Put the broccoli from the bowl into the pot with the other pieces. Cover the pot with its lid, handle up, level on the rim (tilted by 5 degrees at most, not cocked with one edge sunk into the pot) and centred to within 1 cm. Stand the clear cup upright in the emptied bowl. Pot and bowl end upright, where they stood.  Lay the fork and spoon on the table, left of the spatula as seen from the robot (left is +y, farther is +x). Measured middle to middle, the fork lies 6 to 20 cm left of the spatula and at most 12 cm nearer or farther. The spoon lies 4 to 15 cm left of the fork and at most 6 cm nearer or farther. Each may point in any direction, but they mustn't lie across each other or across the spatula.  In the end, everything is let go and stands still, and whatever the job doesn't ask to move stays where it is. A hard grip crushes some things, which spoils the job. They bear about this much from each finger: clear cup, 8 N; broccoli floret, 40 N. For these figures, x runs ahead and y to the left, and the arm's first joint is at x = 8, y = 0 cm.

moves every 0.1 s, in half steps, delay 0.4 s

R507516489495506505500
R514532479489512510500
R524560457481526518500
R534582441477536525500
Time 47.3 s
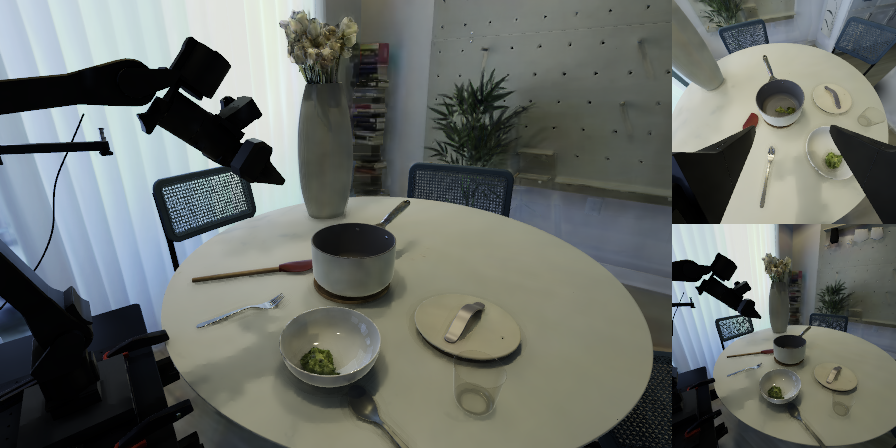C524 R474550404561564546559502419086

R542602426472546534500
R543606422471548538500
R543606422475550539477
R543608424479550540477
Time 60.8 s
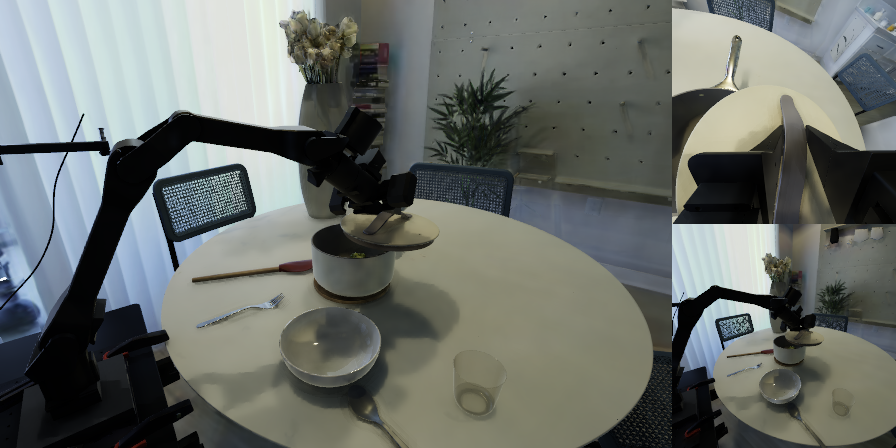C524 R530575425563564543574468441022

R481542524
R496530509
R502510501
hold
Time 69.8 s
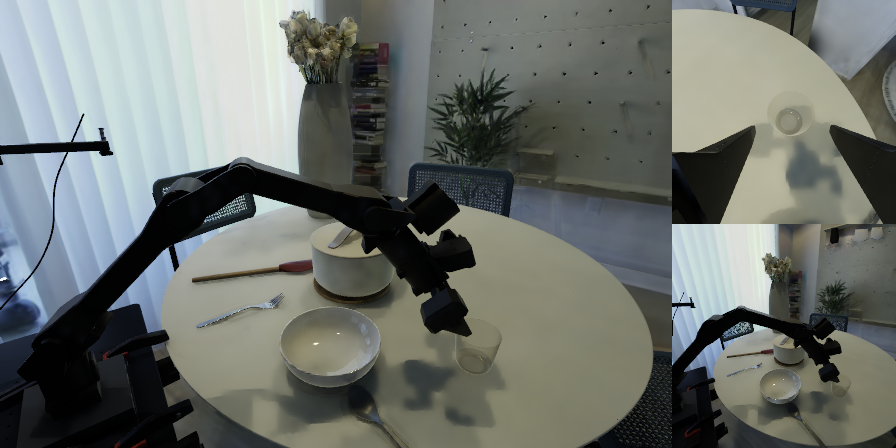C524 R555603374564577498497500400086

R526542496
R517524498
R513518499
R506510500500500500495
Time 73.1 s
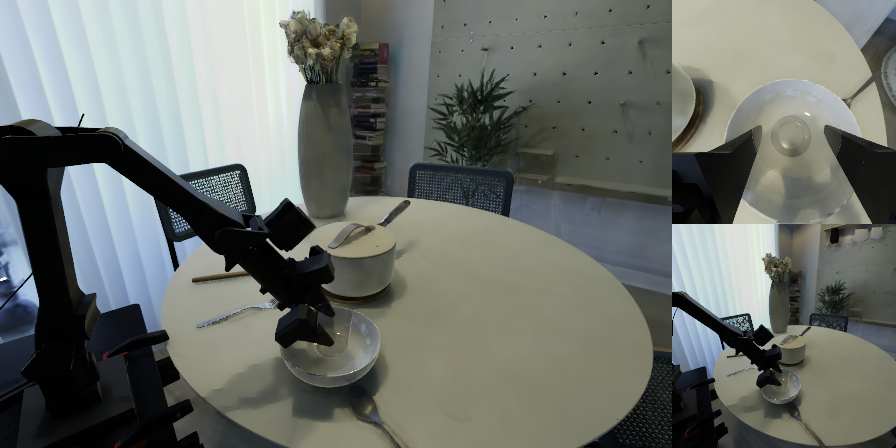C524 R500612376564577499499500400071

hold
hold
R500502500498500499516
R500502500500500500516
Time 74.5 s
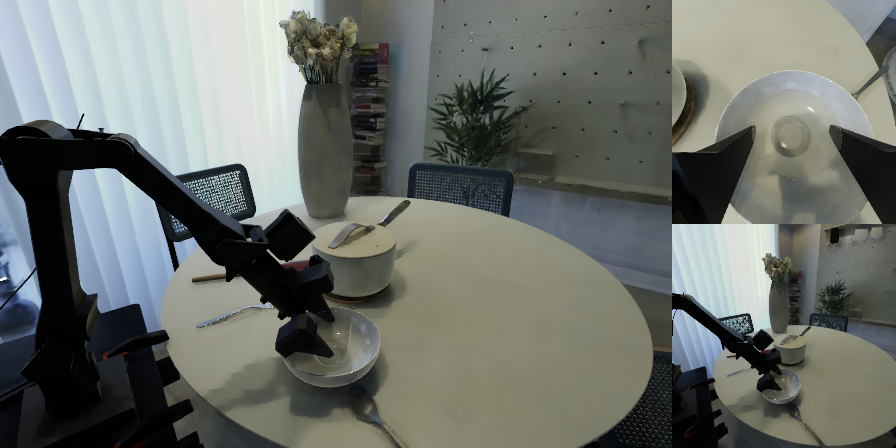C524 R500615376564577499498500400085

R472410464531534463500
R503438443532538471500
R527466430530538481500
R557504418526536495460
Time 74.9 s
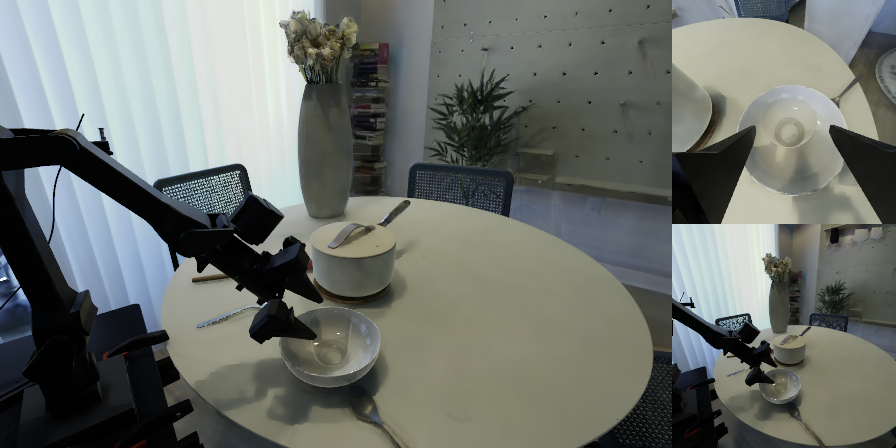C524 R492600374578562498488512402085

R578526415524536502460
R586544415524534512460
R585550419524532519480
R581560422524530535500
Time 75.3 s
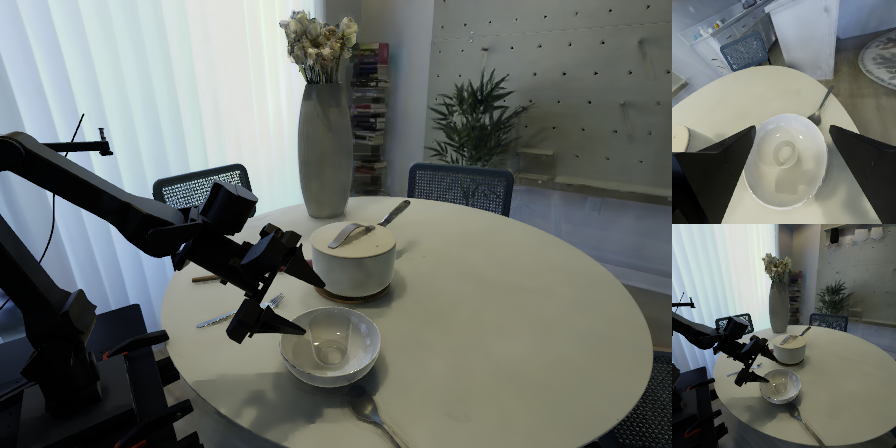C524 R497592361584552487465534413072

R575568429522528549500
R550560453516520556500
R530548473512512555500
R513530489508504541500
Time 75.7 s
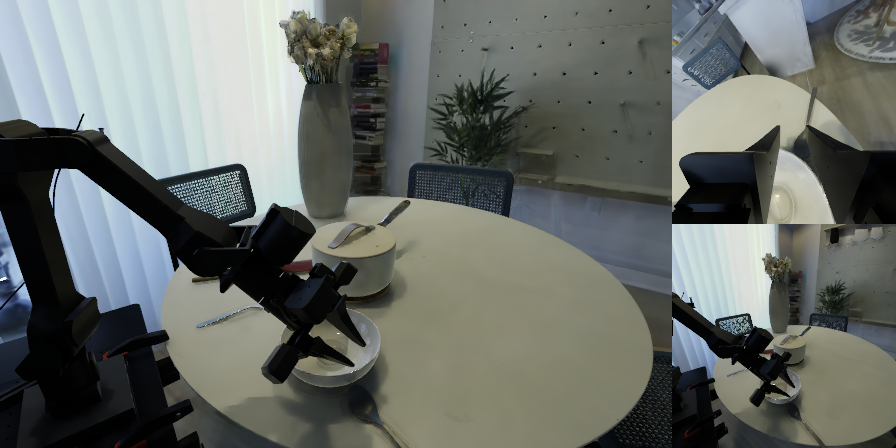C524 R515603344572566479442541430032

R506520493505502528500
R501512498503500513500
R502502499
hold
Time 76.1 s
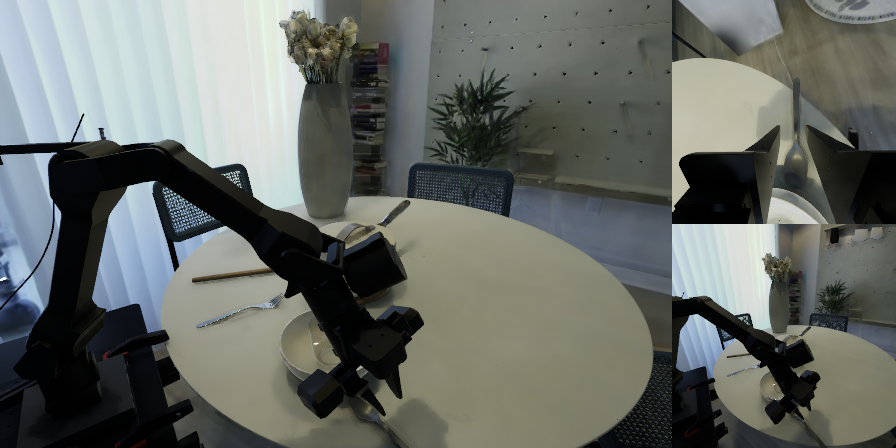C524 R521613338543588479424523439029

hold
hold
hold
R504518499
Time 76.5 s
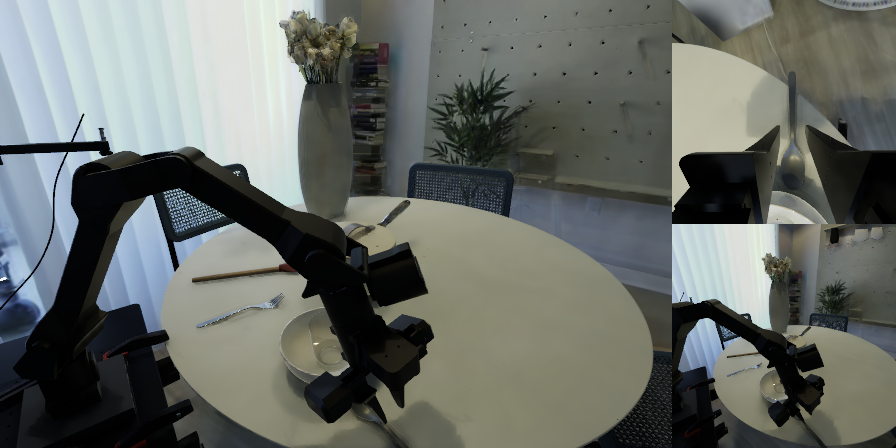C524 R521615337535591480422517440029

R511534497
R512548495
R512552493
R508540494
R505528497
R502512499498500499472
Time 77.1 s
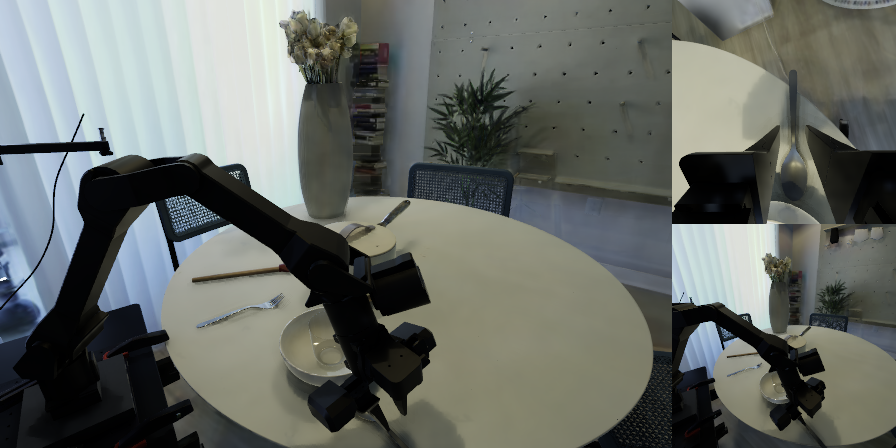C524 R523621337535591481422517440029

R501504498498500499472
R500502500500500500484
R498502499500500500494
R499500502500498500494
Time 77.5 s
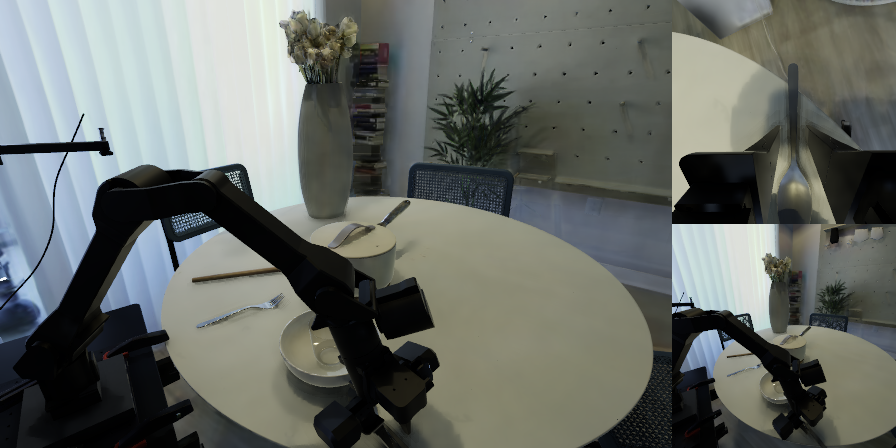C524 R524627336536591480422517440017

R500500500500500500494
R503482488499498496494
R508464479499498489494
R499434473497492481494
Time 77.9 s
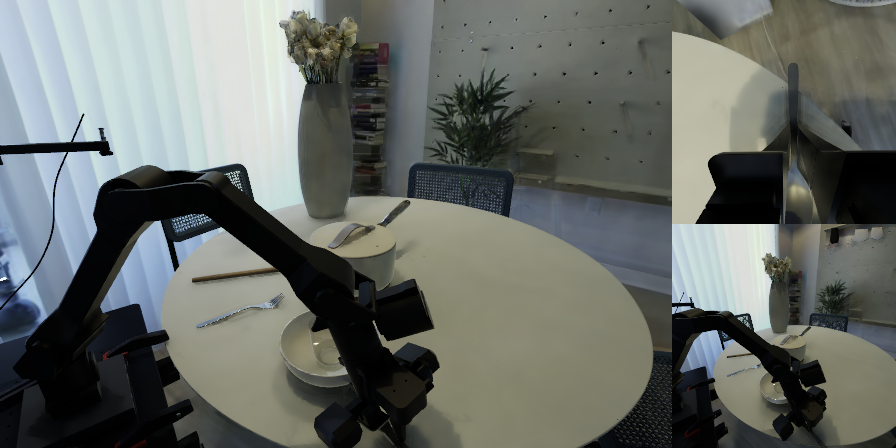C524 R524627336536591480422517440007

R492412475493486473494
R458416503492480475494
R426430530492476477494
R399460562496474484494
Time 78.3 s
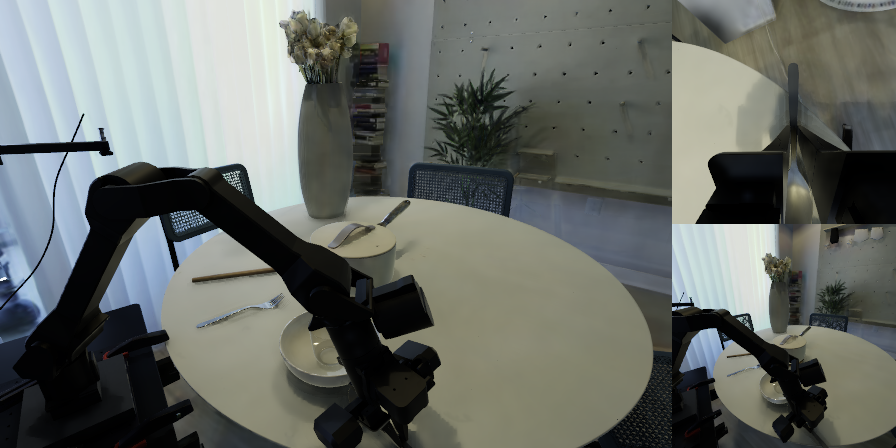C524 R525622333540589480424520439007

R391478577499474489494
R388496586499476496494
R388502588501478498494
R389506593502478499494
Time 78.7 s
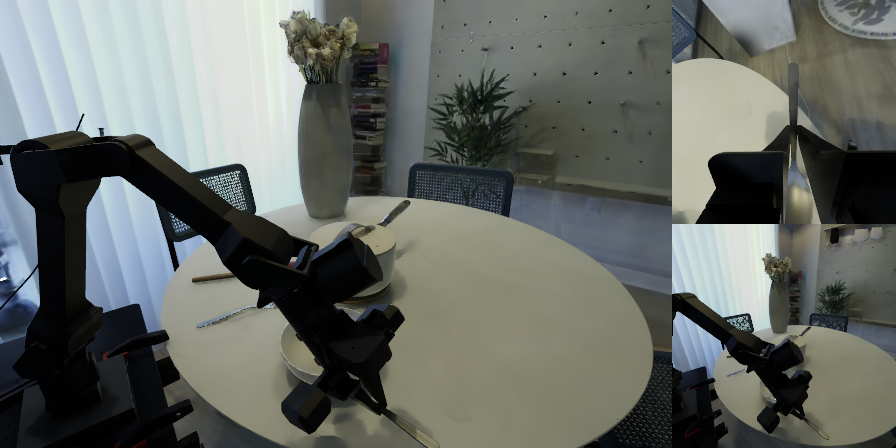C524 R515607335557581483437529428007

R393510594502478499494
R400512598504478501494
R403512603506478502494
R409508609508478502494
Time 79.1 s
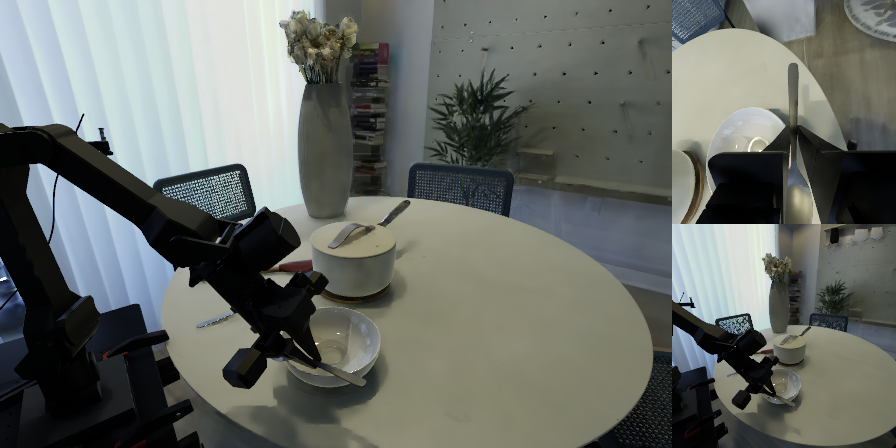C524 R492605352562578493452531418007

R412510613510476503494
R421506618510476503494
R424508623509476504494
R434506625507476504494
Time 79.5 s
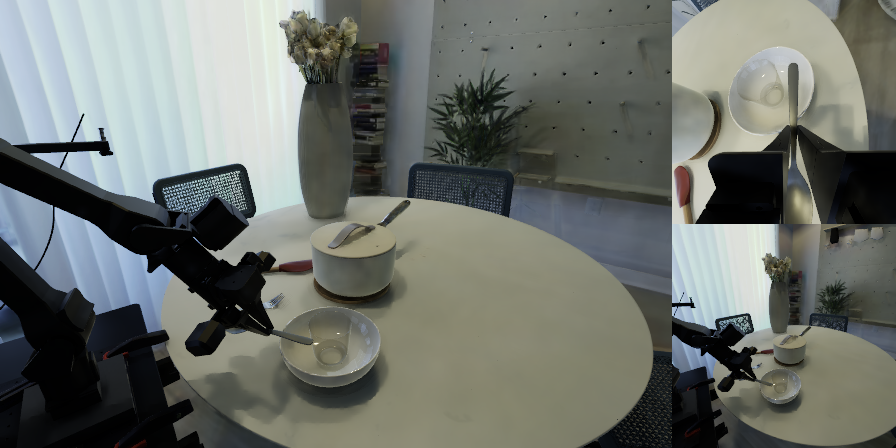C524 R472607372561579505465533412007

R437506630507476504494
R446504635505476503494
R450504636505476505494
R459504638503478503494
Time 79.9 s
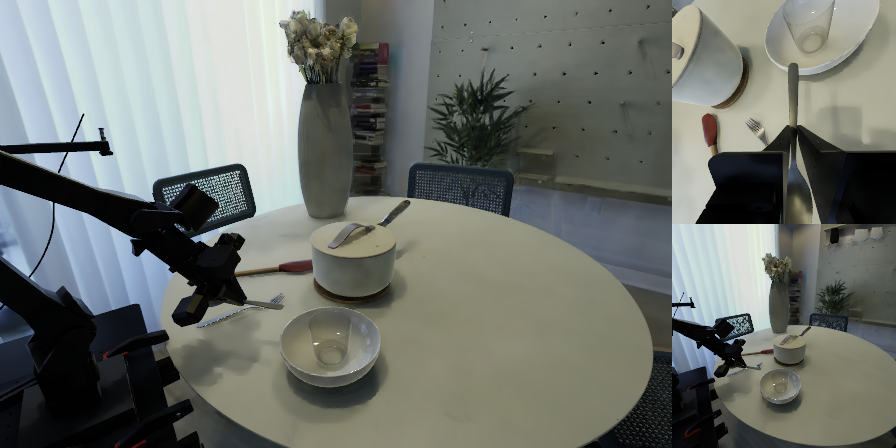C524 R454609399556580521480538410007

R463504639501478502494
R467506642502478501494
R471504641500478500494
R471508641498476501494
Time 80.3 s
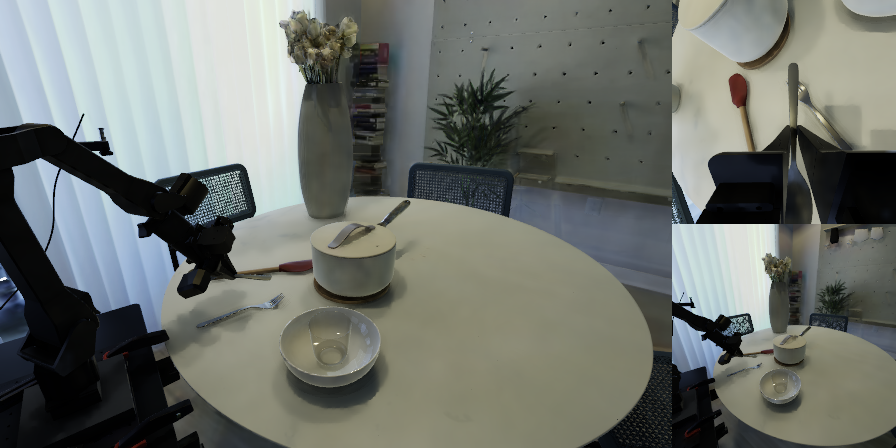C524 R445610422550581531492540408007

R471512643496476501494
R470520639491478502494
R471526635487478501494
R475532611482482504494
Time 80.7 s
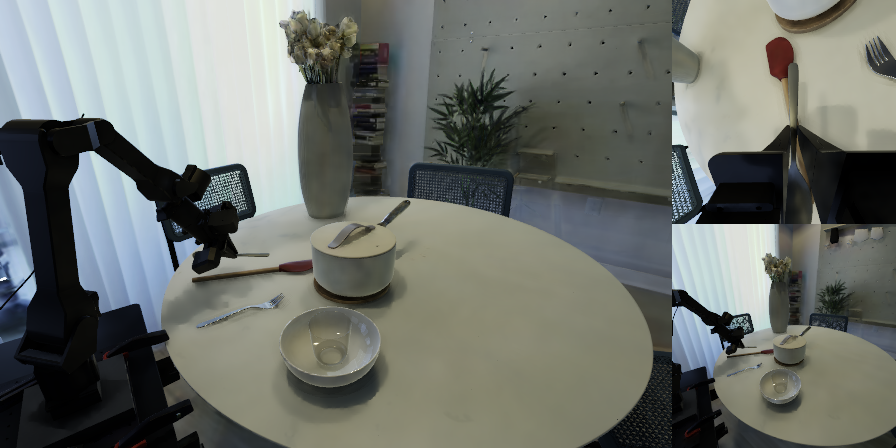C524 R438612450545581538506540408007

R481538588478486505494
R490534553478490505494
R494530530481494503494
R496524514487498503494
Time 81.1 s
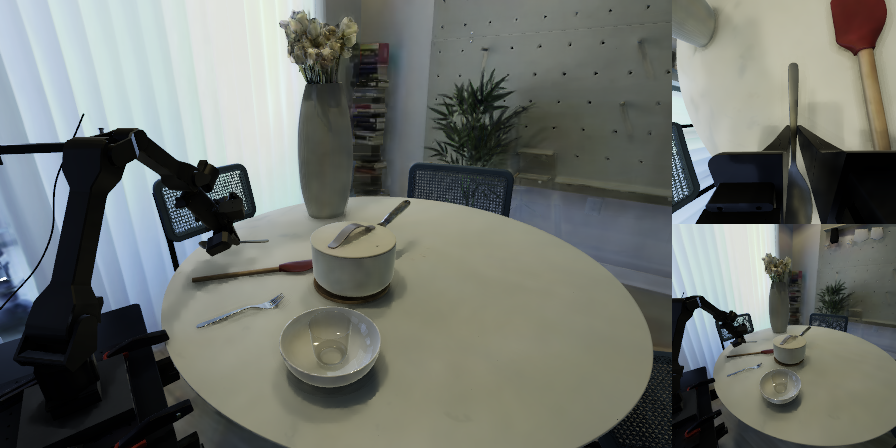C524 R432617477537584538520533408007

R498518508489500501494
R499510502
hold
hold
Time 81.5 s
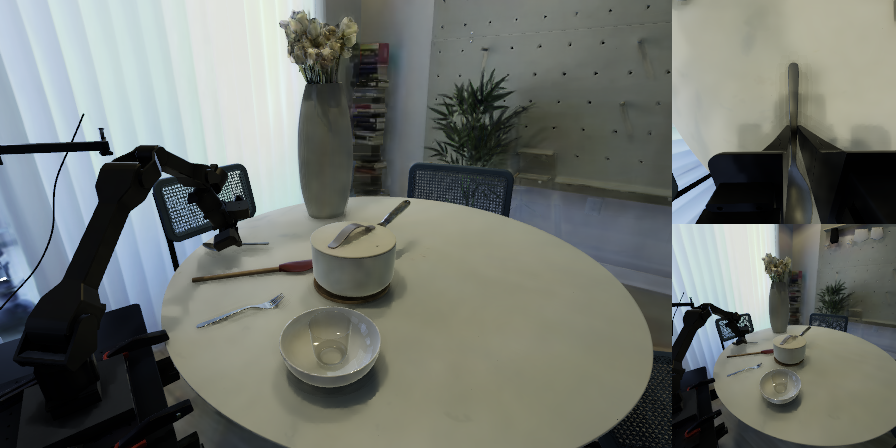C524 R430625487533591527524519405007

hold
hold
R498502501502498501524
R500504500502500501524
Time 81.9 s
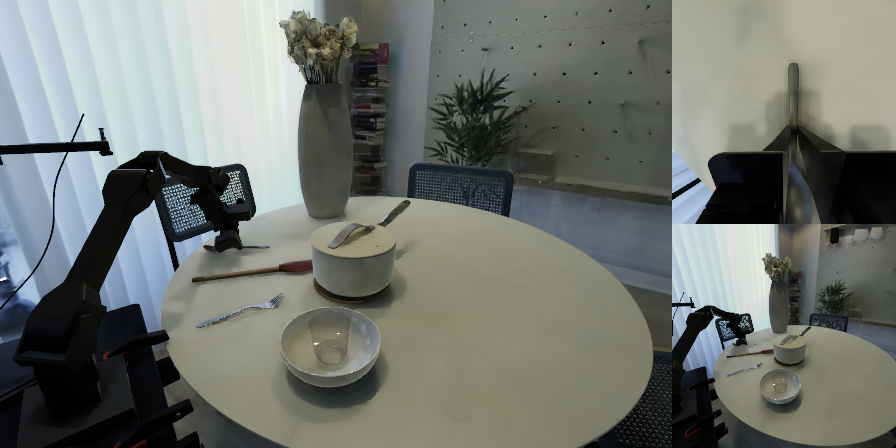C524 R430627487533591524524517404007

R500504500500500500522
hold
hold
hold
hold
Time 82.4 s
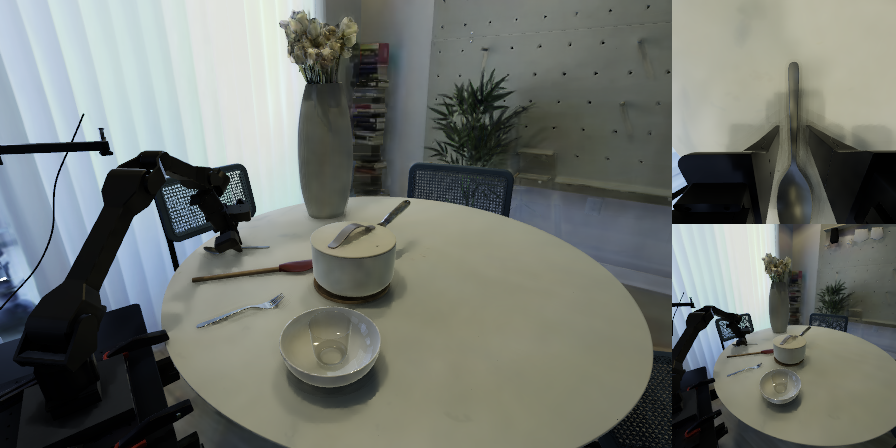C524 R430627487532591525524518405032

hold
R502482492498498501500
R503466482
R510456445495492505500
R519456412492488508500
R528470379487486509500
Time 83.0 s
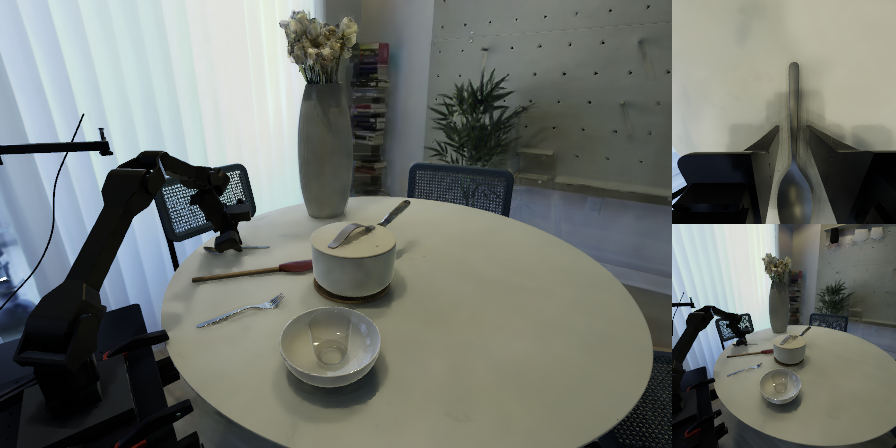C524 R430626486532592524525517405030

R528478369487488509500
R528488363486488507500
R528494363486486507500
R528498363487486509500
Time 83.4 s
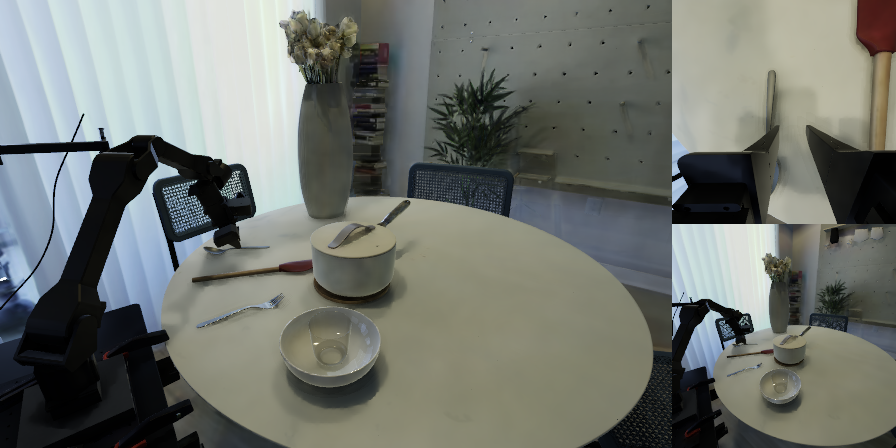C524 R434617471526594521530513406030

R530500363487488509500
R529502365488488507500
R527504366486488507500
R521504390488490505500
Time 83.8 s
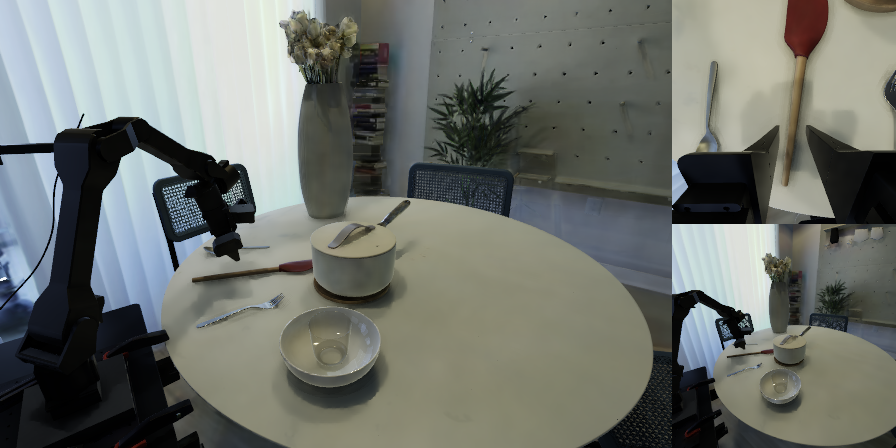C524 R440615444520597515538506408030

R517504413491492504500
R511502441495496503500
R508502461497498503500
R503500482
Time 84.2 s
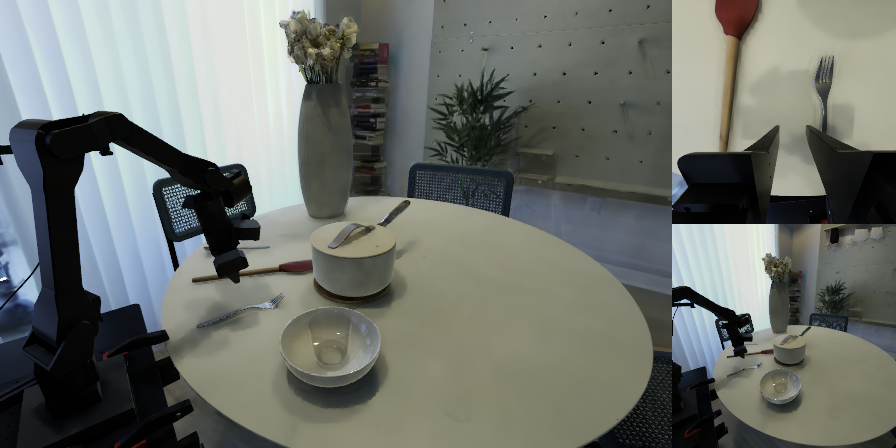C524 R445614421514599509544501410030

R500500494
hold
hold
hold
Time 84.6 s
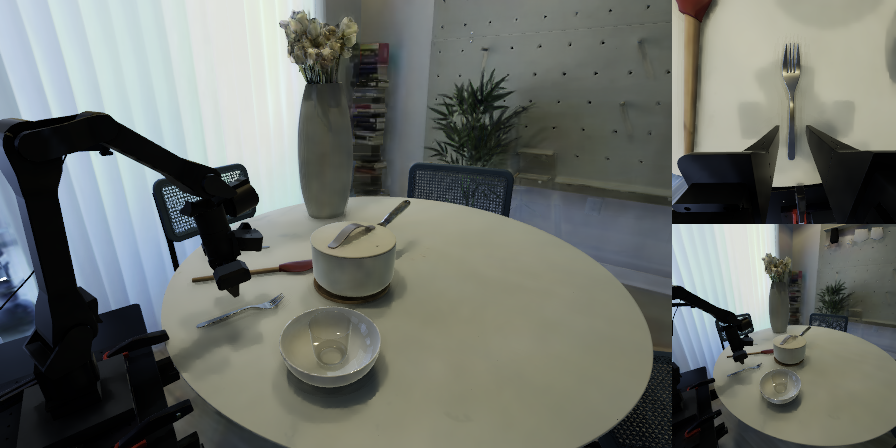C524 R448615410512599506546499411030

R500520500
R501538502
R502552501
R502556501
R500542500
R500530500
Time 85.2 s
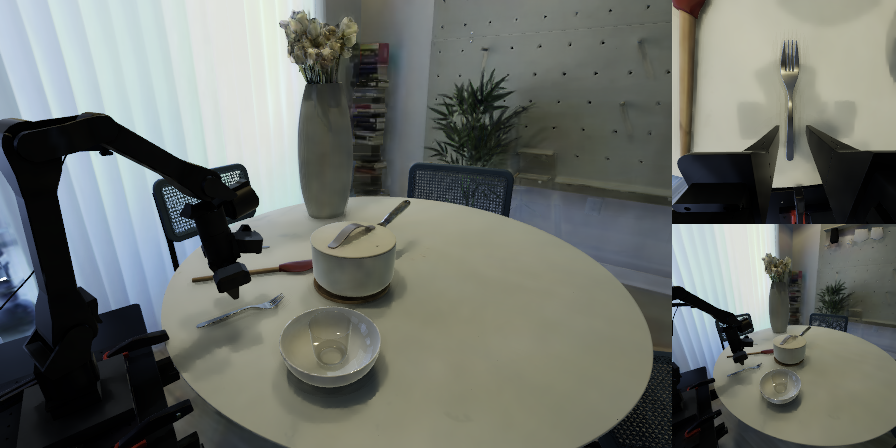C524 R448617410512599506547499412030

R502514501500498500470
R501506498500498500470
R501502498500500500484
R500502500500500500494
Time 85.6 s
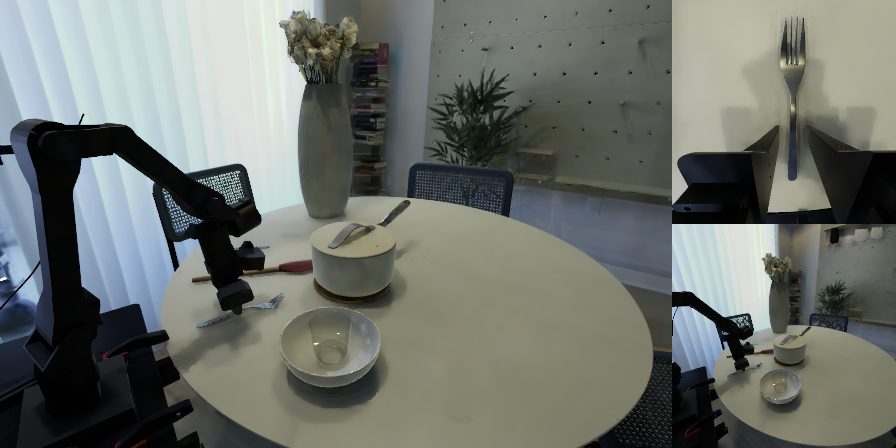C524 R448626410512599506547500412030

R499502498500500500494
R498500499500500500494
R498502499
R500500500
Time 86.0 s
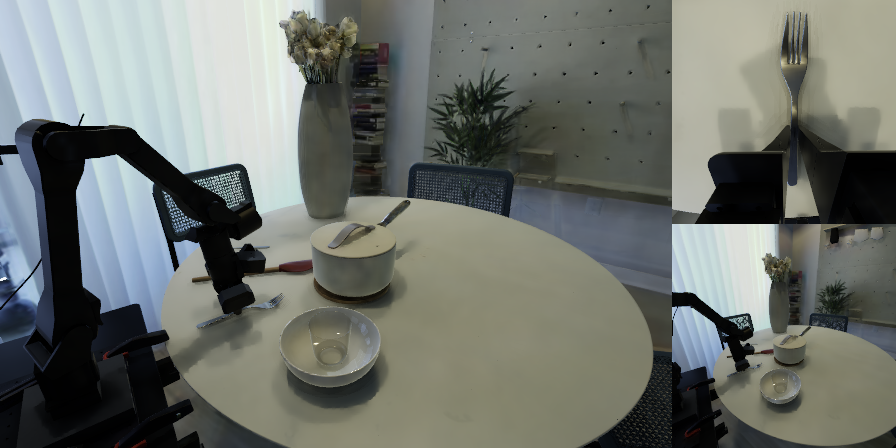C524 R448627410512599506547500412007

hold
R499482502
R498460508500502500494
R490440545500508500494
R482428578500512500494
R474442615502514499494
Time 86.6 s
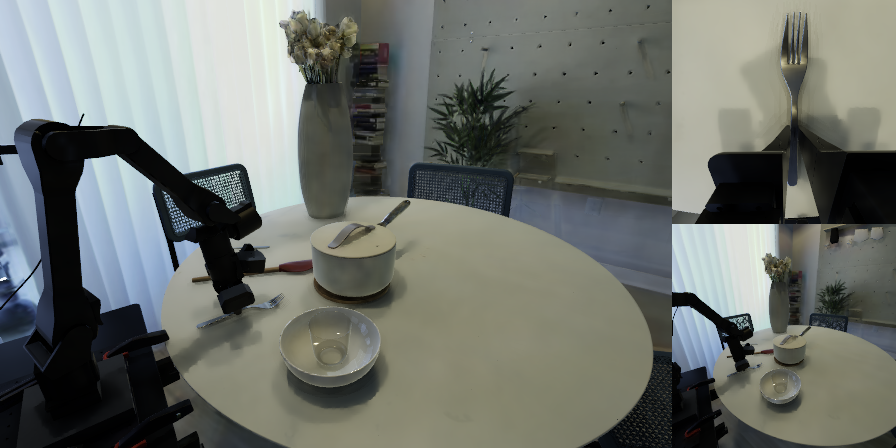C524 R448627410512599506547500412007

R470466631502514499494
R469486641502514501494
R469494643502516501494
R470508639502516501494
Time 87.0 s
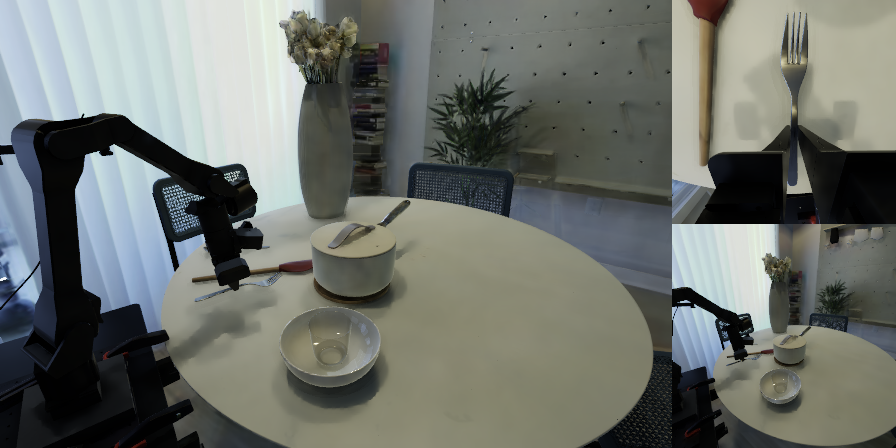C524 R445616421512599505542500409007

R470516639502516499494
R474532615500512500494
R481540588500508500494
R491540551
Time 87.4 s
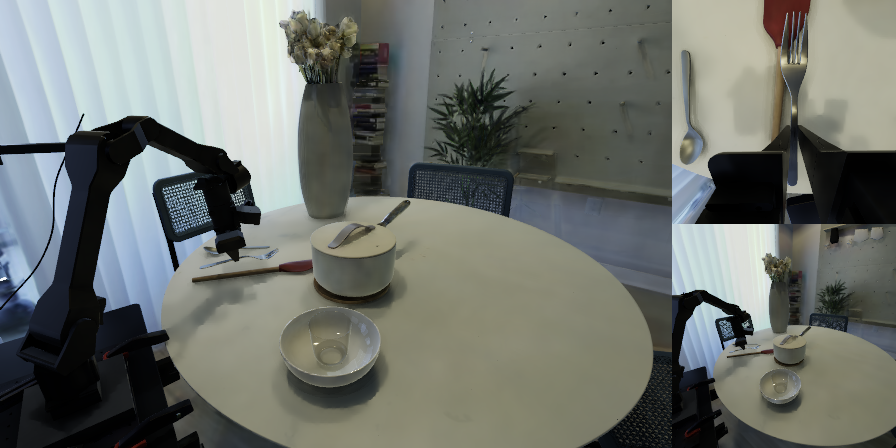C524 R439614448512599504533500406007

R495534528
R499524512
R500518506502502499494
R501506502
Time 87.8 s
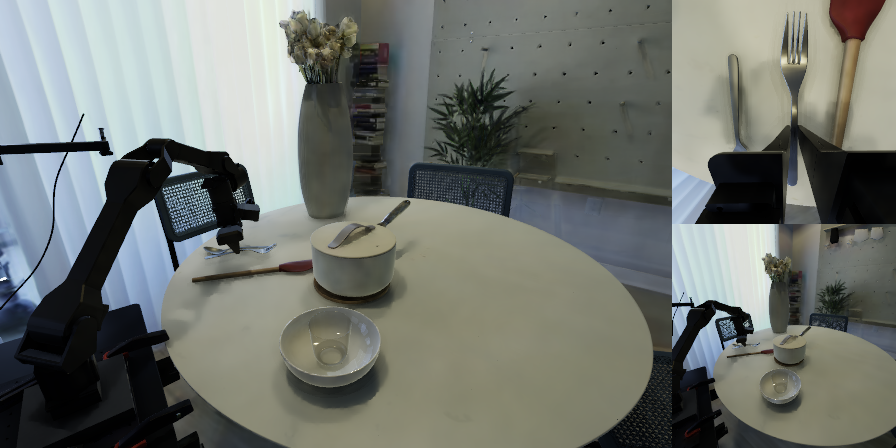C524 R433623470513599503526499403007

hold
hold
hold
hold
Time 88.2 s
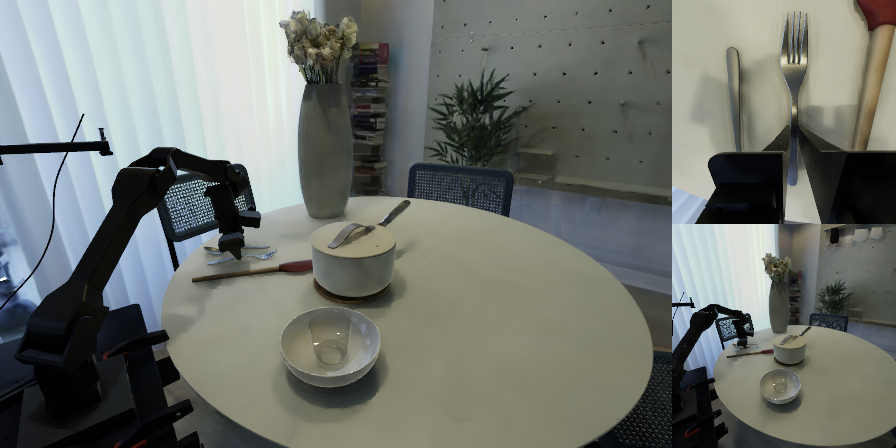C524 R433627471513599503525500403007

hold
hold
hold
hold
hold
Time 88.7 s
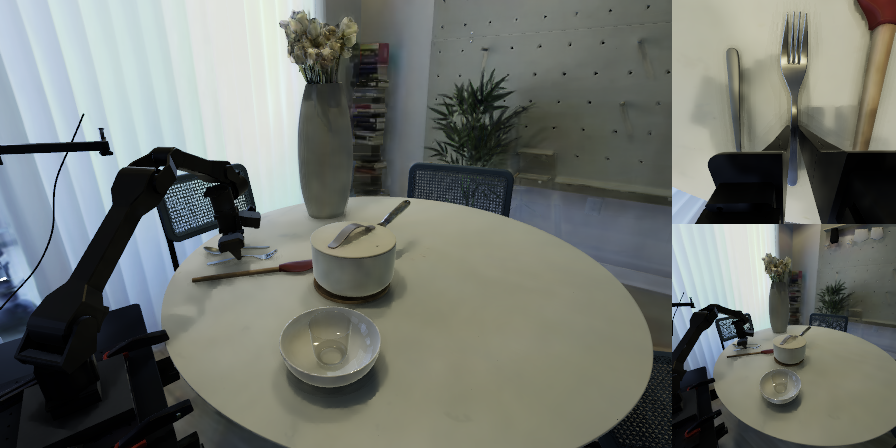C524 R433627471513599503525500403007

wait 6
R500502500500500500524
R500506500500500500524
R498506499498500499521
hold
R499478498
R499456496
R495416480
R491388463
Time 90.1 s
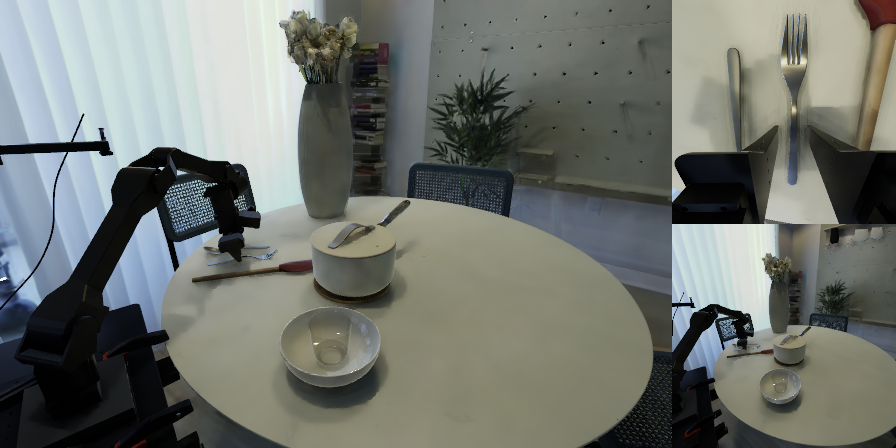C524 R433627471514599503525500403028

R486398445499500502540
R482420435499500502540
R485456446500500500540
R488474460500500500523
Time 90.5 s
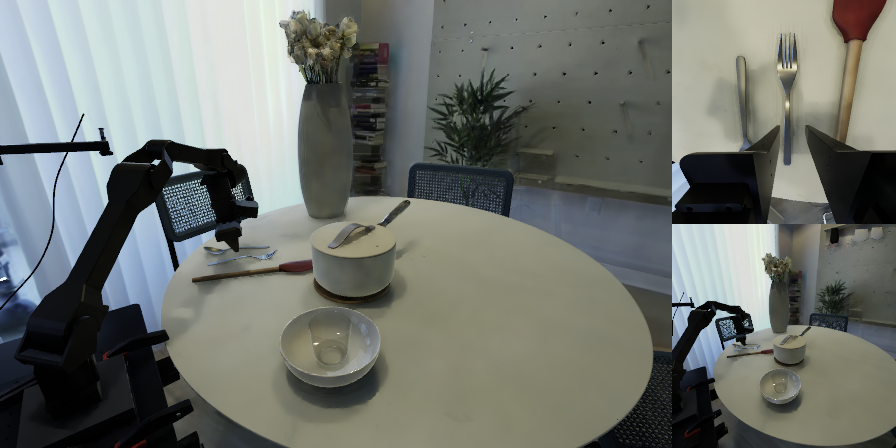C524 R432612467514599503525500403028

R492490481500500500509
R500498494
hold
hold
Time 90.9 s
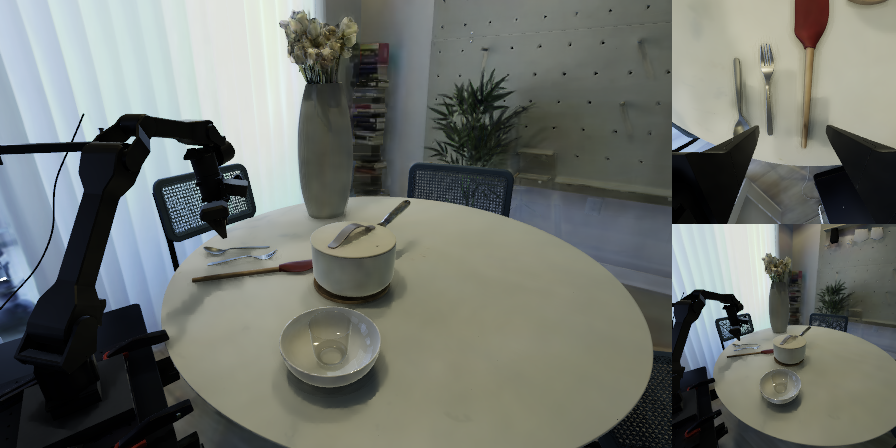C524 R430600458513599503525500403081

hold
hold
hold
hold
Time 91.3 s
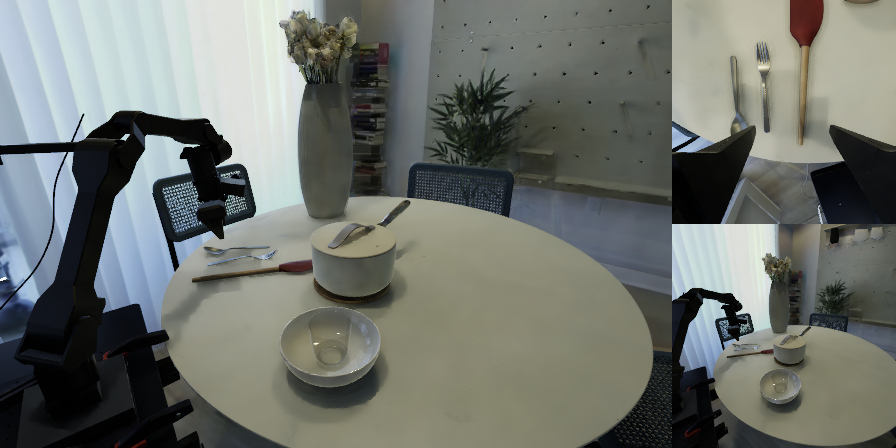C524 R429600456513599503525500403085

hold
hold
hold
hold
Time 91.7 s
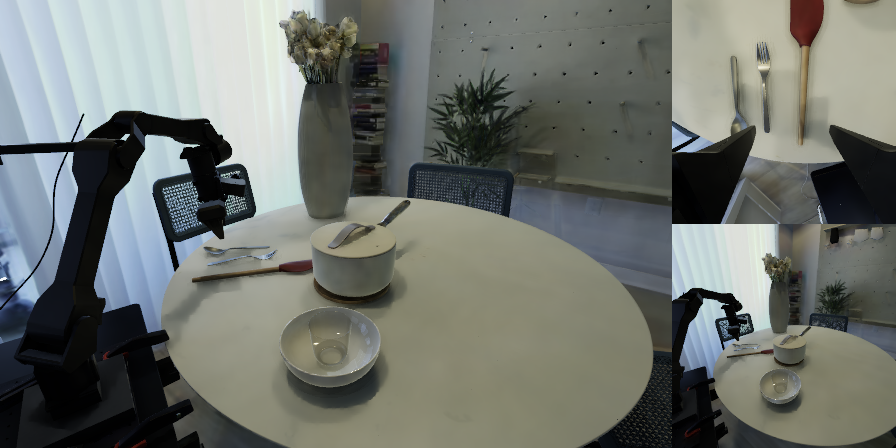C524 R429600456513599503525500403085

hold
hold
hold
hold
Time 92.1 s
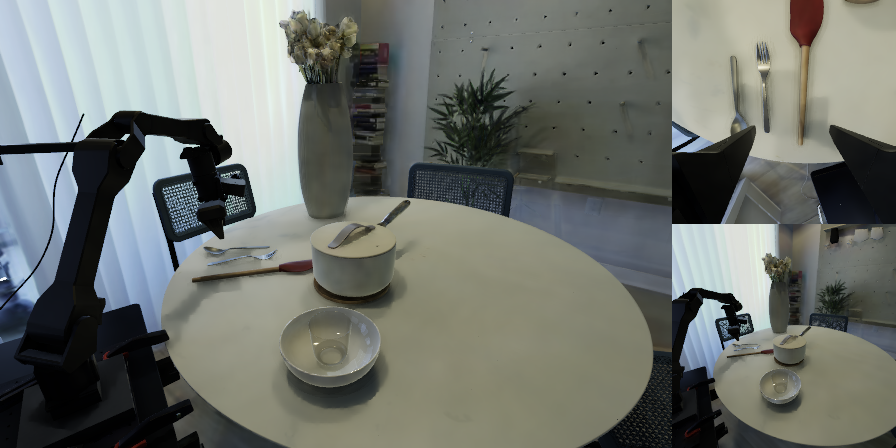C524 R429600456513599503525500403085

hold
hold
